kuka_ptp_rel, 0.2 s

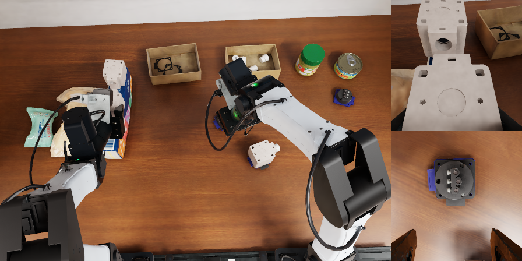R joints 26 111 79 -47 -1 3, 361 -70 81, 18 10 -98, 38 -92 -3, 60. L joints 6 90 31 28 12 8, 402 260 110, 85 -11 -51, -12 -99 2, 54. Camera 19 37 900, 36 0 -93, -3 -100 -1

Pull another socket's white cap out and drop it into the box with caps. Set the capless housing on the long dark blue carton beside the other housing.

R: PTP_REL {A1 0.00, A2 -0.16, A3 -0.13, A4 0.30, A5 0.15, A6 0.07}
R: GRIP(60.5)
L: PTP_REL {A1 -0.09, A2 1.38, A3 -0.64, A4 1.99, A5 -0.16, A6 -0.01}
L: GRIP(40.0)
